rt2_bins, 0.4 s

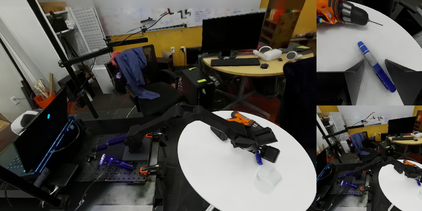R 612 -25 24, 57 29 -77, 66 -72 21, 48. Camera 259 -464 706, -15 77 -62, 98 5 -16

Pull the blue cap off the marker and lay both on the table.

0 128 127 127 128 127 128 243
